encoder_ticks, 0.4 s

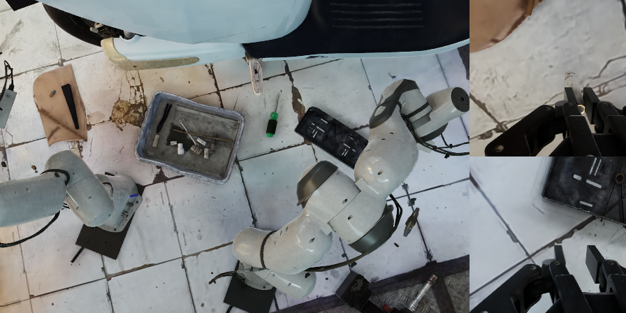R joints -14 25 -14 -106 16 122 -42, 558 -547 136, -4 18 -98, -7 98 18, 30. L joints -30 -20 109 -141 49 152 -58, 125 811 112, -1 23 -97, -100 -9 -1, 16. Camera 118 -171 1338, 13 8 -99, 35 -94 -3
1891,2327,1890,844,2234,3437,1575,30,1705,1823,3293,449,2610,3783,1392,16

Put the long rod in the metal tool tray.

1891,2327,1890,844,2234,3437,1575,31,1992,1869,2959,338,2579,3783,1408,0
